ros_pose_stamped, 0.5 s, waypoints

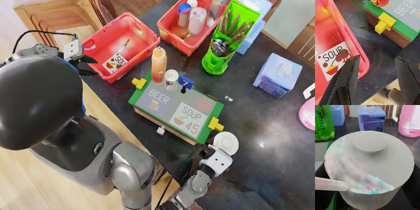R 185 -346 153, 95 -23 -20, -23 -97 -2, 59. L 228 155 200, 44 -65 -62, -82 -57 2, 40. Camera -4 -202 809, 31 15 -94, 43 -90 -1
right_pose: {position: {x: 0.1845, y: -0.3463, z: 0.1535}, orientation: {x: 0.769, y: -0.098, z: 0.629, w: 0.067}}
right_gripper: {position: 0.0594}
left_pose: {position: {x: 0.2281, y: 0.1551, z: 0.2004}, orientation: {x: 0.800, y: -0.411, z: 0.384, w: 0.210}}
left_gripper: {position: 0.0398}

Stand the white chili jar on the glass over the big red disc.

right_pose: {position: {x: 0.2595, y: -0.2825, z: 0.1761}, orientation: {x: 0.776, y: -0.007, z: 0.631, w: -0.003}}
right_gripper: {position: 0.0439}
left_pose: {position: {x: 0.2281, y: 0.1549, z: 0.2004}, orientation: {x: 0.800, y: -0.410, z: 0.384, w: 0.210}}
left_gripper: {position: 0.0396}
